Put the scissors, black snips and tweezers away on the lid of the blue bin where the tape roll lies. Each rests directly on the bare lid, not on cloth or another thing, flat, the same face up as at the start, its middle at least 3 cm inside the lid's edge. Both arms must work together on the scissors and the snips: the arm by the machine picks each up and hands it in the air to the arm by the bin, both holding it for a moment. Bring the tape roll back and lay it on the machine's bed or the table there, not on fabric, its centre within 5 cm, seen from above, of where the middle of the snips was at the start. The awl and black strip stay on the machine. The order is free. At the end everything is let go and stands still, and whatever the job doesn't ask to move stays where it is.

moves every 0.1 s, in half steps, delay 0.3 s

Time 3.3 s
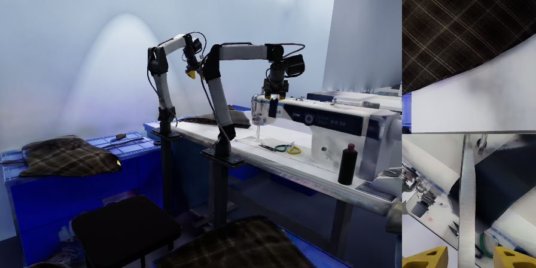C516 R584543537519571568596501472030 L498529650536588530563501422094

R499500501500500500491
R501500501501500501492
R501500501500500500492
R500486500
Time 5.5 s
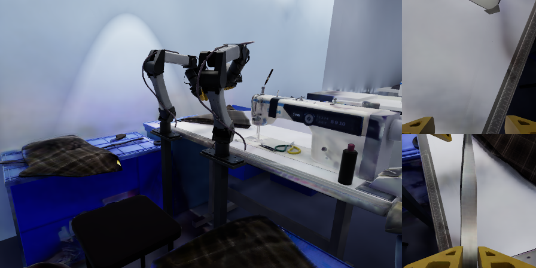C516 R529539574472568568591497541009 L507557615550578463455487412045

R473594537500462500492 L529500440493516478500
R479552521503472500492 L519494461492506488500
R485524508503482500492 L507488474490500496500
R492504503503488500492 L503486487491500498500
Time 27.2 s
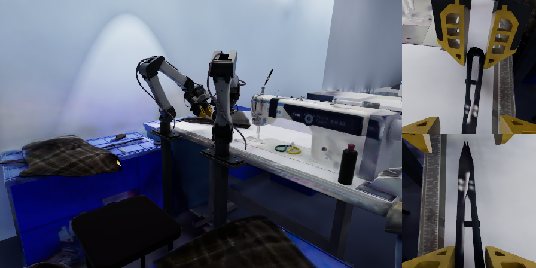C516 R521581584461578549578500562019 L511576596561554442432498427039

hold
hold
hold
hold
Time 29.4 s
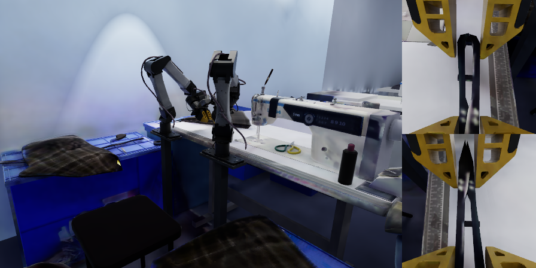C516 R520581584459577549577501563019 L512583594556554437426498433012

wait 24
R501500499500500500524
R501500499500500500524
R501500499500500500518
hold
R499496501 L499504501
R499496501 L499504501
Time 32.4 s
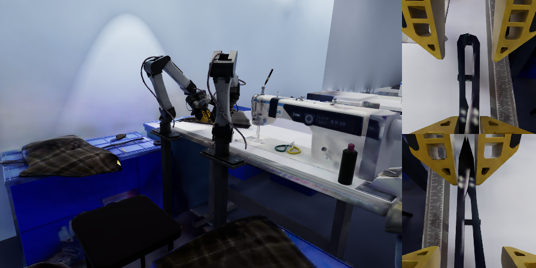C516 R521582584459577549578501563041 L512582594556553437426499433012

R499496501 L499504501
R499496501 L499504501
R514490478501508501500 L488506516500494503490
R528482456503516503500 L477508533500488503490
R546466423506530502500 L474514565503474503490
R555452410511538502500 L477518589507464501490
R561448404516546503500 L480526613509450505490
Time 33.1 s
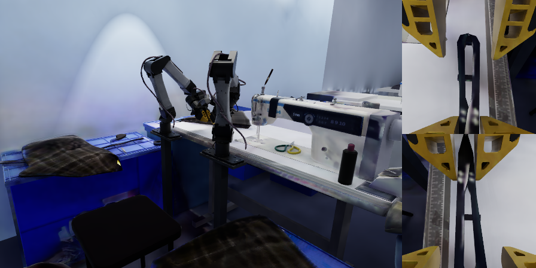C516 R522581581461578549580502560041 L510582595556554437428495431012

R563450404517550505500 L479534626508440512490
R568478411517550505500 L474538635505430515490
R573502420520548502500 L466540635498422520490
R579538428518542500500 L450540629491416519490
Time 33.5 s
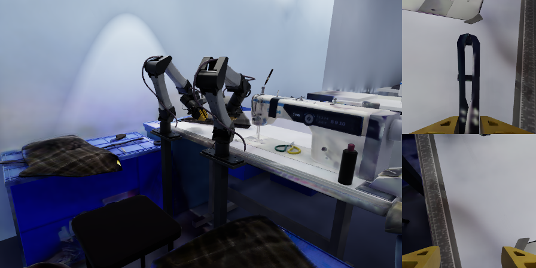C516 R534574563477575562594501534041 L508584613571556457448501415012

R582556434517540496500 L438544621484414518490
R585568439515536495500 L423542614480412514490
R587572441515536495500 L415538612481410510490
R584570444514538496500 L402534605480410504490
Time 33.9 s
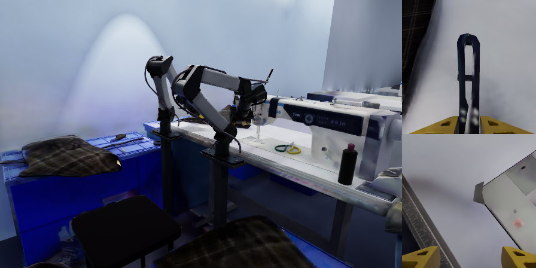C516 R550579548500571571600501498041 L504585638580559494487508401012

R580564445515540495500 L394530599480408501490
R575548454517544496513 L384526589481408497490
R570538460518546500513 L378524581483410493490
R562526469523548504518 L367520572484410488490
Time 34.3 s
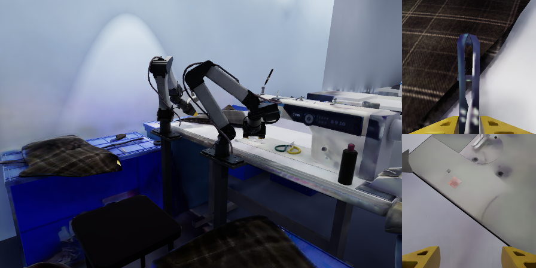C516 R568592537523566571596496472041 L490585660575559531532509406012

R558518474526550507512 L362518565486410485490
R544516480528544511513 L358522564485412487490
R534514485526540515508 L355526567482414487490
R515512492519528517500 L350534576482418490490
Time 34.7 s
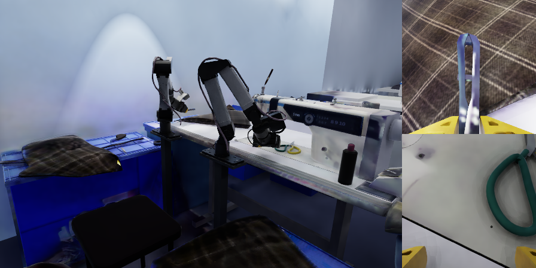C516 R582597530546559566586489450065 L471583676557554562570508429012

R501508496515518516500 L346524593488420495490
R497506497509510511500 L337524597490420499490
R499504499506506508500 L333530590492420501490
R499504499503506505500 L325540577492420501490
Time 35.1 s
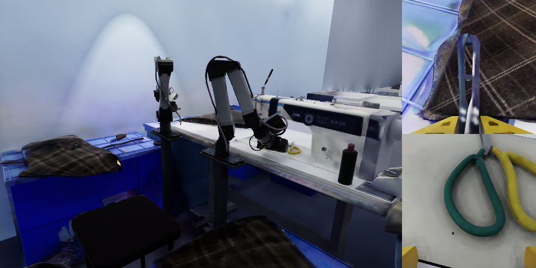C516 R587599528554554564578497437073 L450586689532555577592500461012

R499502499503504505500 L320546568494420500490
L316552554496418502490
L313556543499418501490
L312562526499418501490
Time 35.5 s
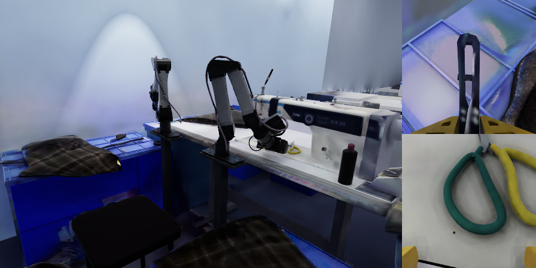C516 R587599528554554564577499436073 L430590702507557582600500491012

L310568513501418501490
L328578498501422501490
L345588488503428503490
L384608480501444501490
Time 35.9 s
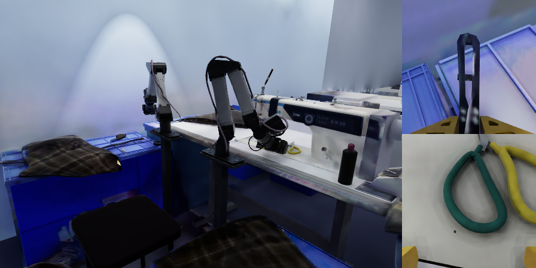C516 R587599528554555564576501435073 L400599713475557578595500531012

L412622476500456500490
L444630472497468500490
L464630474497478500490
L476614476497484500490
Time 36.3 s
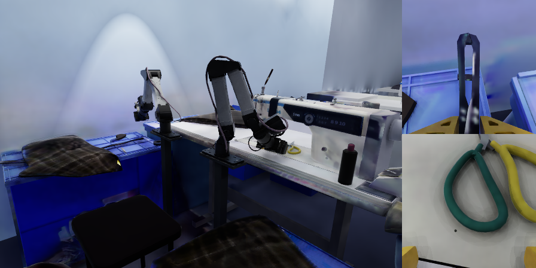C516 R586599528554555564576502435073 L382614715455554571584499554012

L477600477497486500490
L477576477497486500490
L478560480499486501490
L478538480497486503490
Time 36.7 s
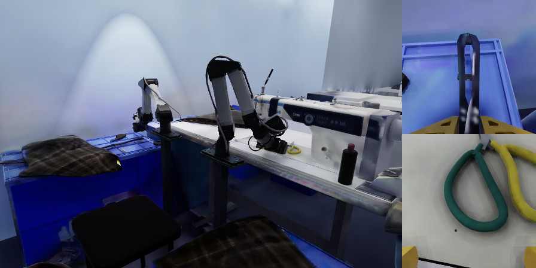C516 R586599528554555564576502435073 L381633714452555568582499557012

L479524479497486503490
L479514479497488503490
L479514479499488501490
L482514478499488501490
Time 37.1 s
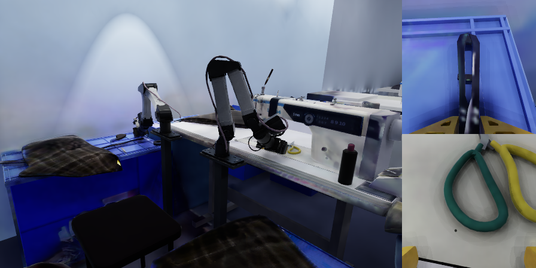C516 R586599528554555564576502435073 L380639714452555568581499558012

L482514478499488501490
L483514480499490501490
L488512484497492500490
L495508490
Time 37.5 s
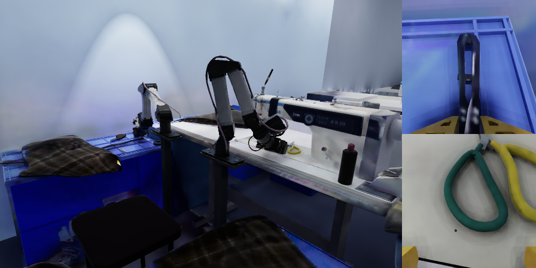C516 R586599528554555564576502435073 L379639713450555567580500560012

L500506494
L502508494
L503506497
L503506497
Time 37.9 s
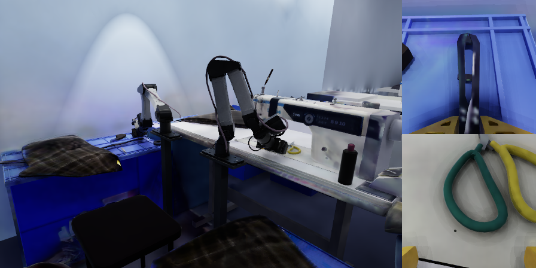C516 R587599528554555564576501435073 L377640712448555565578500563012

L503506497
L503506497
L503506497
L503506497
L503506497
L503506497
L503506497
L503506497
L503506497
L503506497
L503506497
L503504497
R507514507 L503504497499500499528
R513526512 L503504497500500500528
R514530518 L503506497499500499520
R507526528503502508500 L506506500
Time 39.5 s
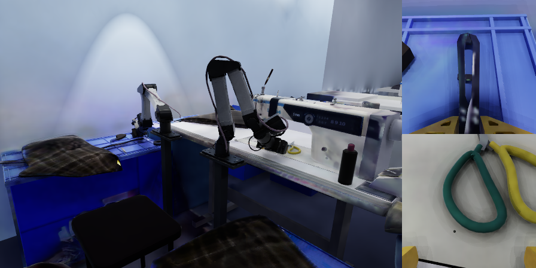C516 R588599528555554564576500435073 L377640712447555565578500563019

R509514529503504508500 L506490500
R510512528503504508500 L506476500
R513508525503504508500 L506452500
R518508522503504508500 L506428500
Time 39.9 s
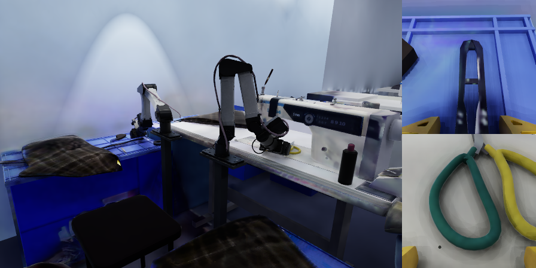C516 R591602531555553564577497436073 L377640711447555565577501563039

R518508519502506507500 L511414496503510503500
R518506516500506506500 L513398501510518506500
R513506512500504506500 L527396494515536508510
R513506509500504506500 L537398485516550509510
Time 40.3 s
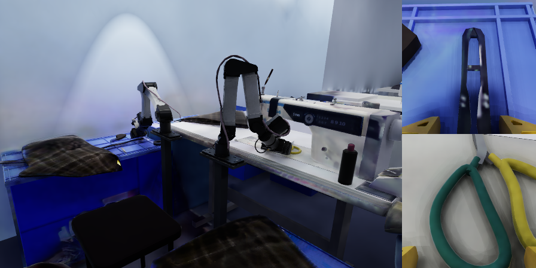C516 R595602534555553564577499436073 L379639707449561560577502563039

R507506507 L558416468516568509513
R502506504 L577432458515582508509
R499506504502502504463 L591440455515592508513
R496506504500502503463 L597438457519598509509
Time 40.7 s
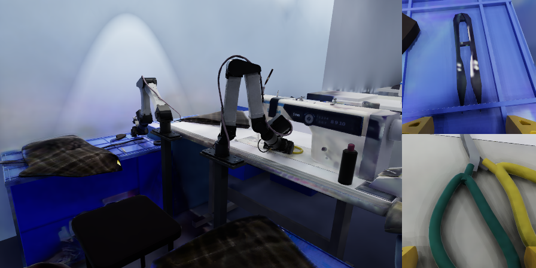C516 R597602536555554564576499435073 L386634699463563568588499548052

R496506504500502503477 L597432460525600511512
R496506504502502504477 L598434456526602513509
R495506503502500504477 L598436453529602512513
R493506502 L592434453534602516509
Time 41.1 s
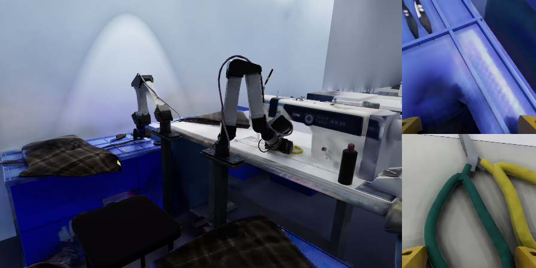C516 R598602536556554563576499434060 L401636684498566575599492510069

R493506502 L582432458539600519512
R495506503 L567434463547596523508
R495506503 L537438485554584529509
R493506502 L515446498559572533505
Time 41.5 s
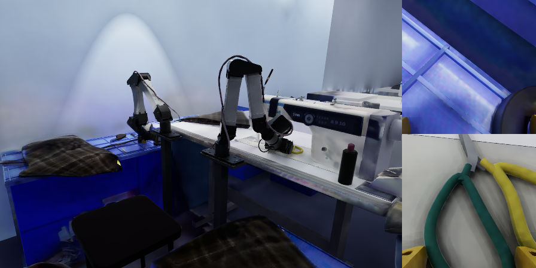C516 R598602536556554563575500434060 L422636667541566563591475466085

R494506500 L495458514552548532500
R494504500 L482468524543528527500
R494504500 L476472527532514521500
R494504500 L476472527525506514500
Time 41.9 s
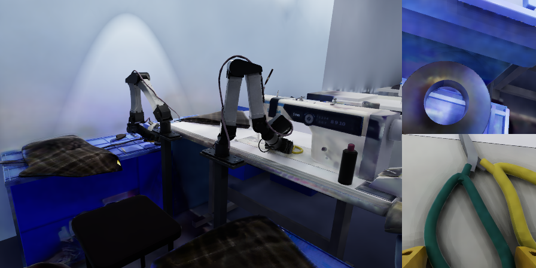C516 R598602536556554563575500434060 L431632660562559552572483433093

R494504500 L479474527520502510500
R494504500 L479474527519500509500
R496502502 L479476524516500506500
R497502500 L480478520513500506500
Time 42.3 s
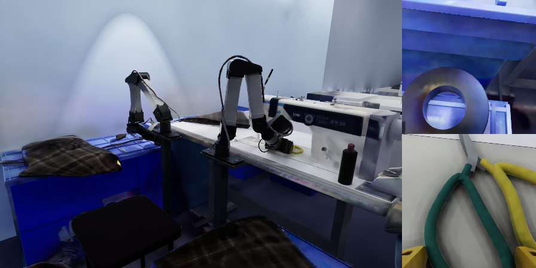C516 R598602536556554563575500434060 L431632661562558552569491428093

R497502500 L485484514509498505500
R497502500 L495492506
R497502500
R497502500 L507502495
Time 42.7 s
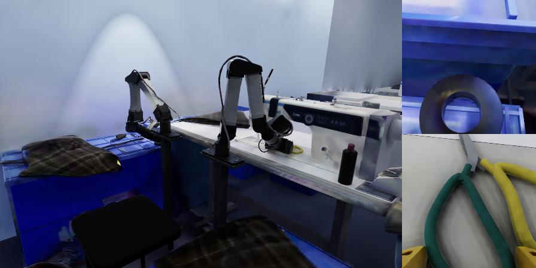C516 R598602536556554563575500434060 L428629663561556556569498427093

R497502500 L507502495
L507502495
R497502500 L507502495
R497502500 L503502497
R497502500
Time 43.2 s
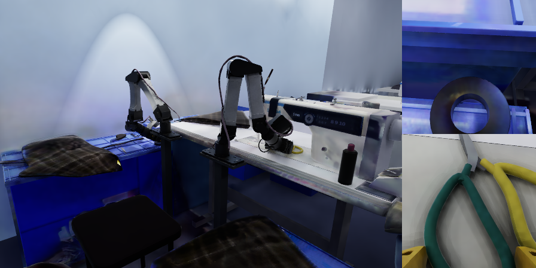C516 R598602536556554563575500434060 L428629664560556557569499428093

R497502500
R497500500499500499490 L509512508
R497496500497500497490 L517520517
R496492499495500493490 L525528523
R496488499494500489490 L537536519491502492500
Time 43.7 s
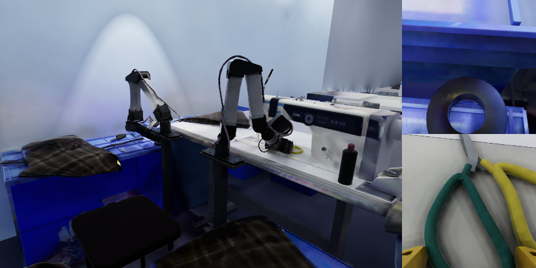C516 R598602536556554563575500434060 L428629664560556558570500428093

R496486496493500486490 L536548505489500488500
R498484493492500482490 L527558494489500488500
R501482490492502482490 L519556490491498489500
R501480487492502482490 L514550493493500493500
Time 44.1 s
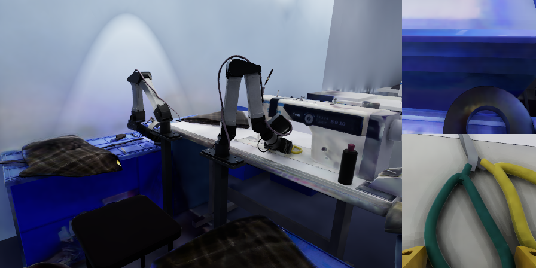C516 R596602536555554564576499435060 L429632669558556559569504428093

R500480484490500484490 L507538501
R502478480490500484490 L507532501
R501476474490500484490 L507526501
R498474469490500484490 L507522498
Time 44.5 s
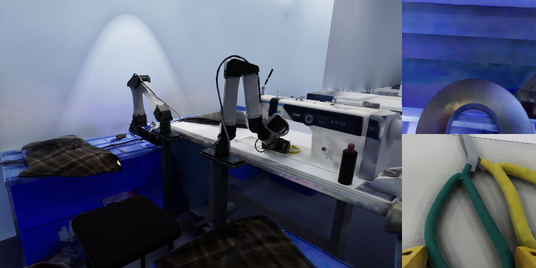C516 R594602536556554563576498435060 L431638668559556558570499429093

R495472463492500482490 L507518501
R493468462492498482490 L506518500
R493464462493496481490 L507518498
R495458461493496478490 L507516498
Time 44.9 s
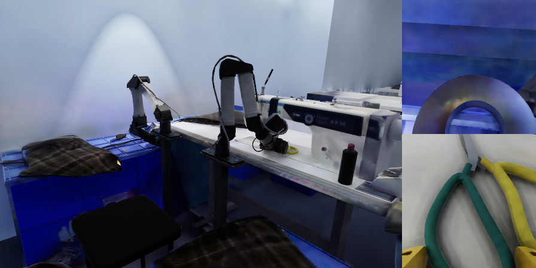C516 R590602533556556561575499433060 L431639668559556558570499429093

R496456462494496476490 L507512498499502499465
R498454463494494473490 L507508498499502499465
R501452463494494473490 L505506494496502499483
R505450461494494471490 L504506493496502502485
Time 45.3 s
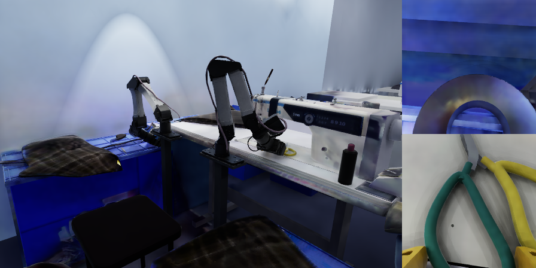C516 R585601526555559559572502431060 L431640669560556558570499429076

R511446457492494469490 L502506494497502503485
R517444454492496469490 L502504494497502503485
R522444448491496468490 L498490493
R523444443489496467490 L494476492
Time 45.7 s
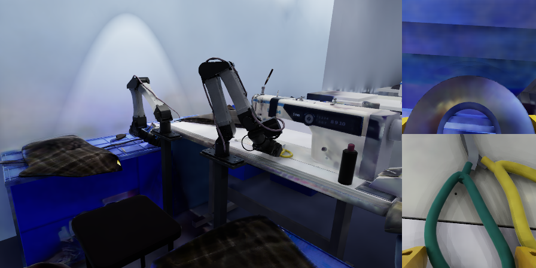C516 R579601521554560559570506429060 L431640669560555558570499429073

R526444437487496467490 L481446491
R524448433487496470490 L464418498502500507490
R529452424487498470490 L450382509511500512490
R532456416485498471490 L441364515515498513490
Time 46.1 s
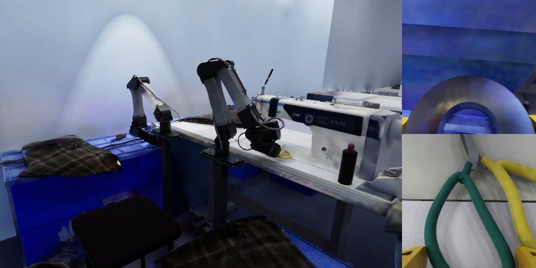C516 R577598514556559558567509426060 L433638666563556554569492428073

R534460413484500473490 L446352522516498515490
R536464411484500473490 L455346524518498516490
R533468420484500475490 L480354528512498516490
R531470426486500477490 L499364531508496518490
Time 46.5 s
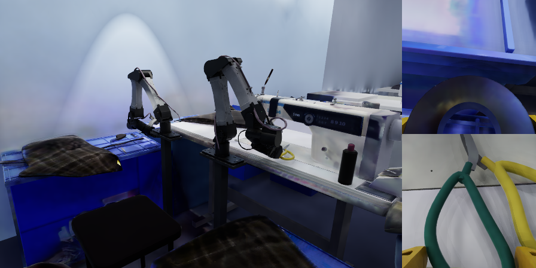C516 R577595504558558557564512424060 L429620665564557552568489428073

R526472446484498478490 L544394541500486518490
R524474460484498478490 L584418550494478516490
R522474472484498478490 L630440540489462501490
R521476473486498480490 L652456530486448485490
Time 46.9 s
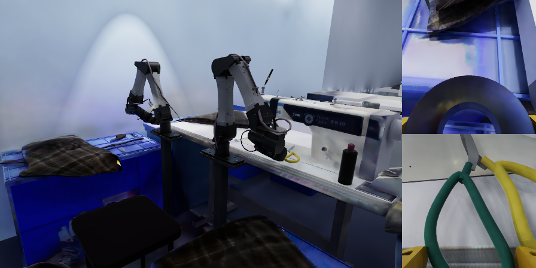C516 R578594496559558556562512423060 L429599671558560555568502427073

R521476473487498481490 L658466511483450474490
R523476475487500481490 L656474499481454467490
R519478479490500484490 L648492484479472476490
R512484489494500489490 L647502472481488486490
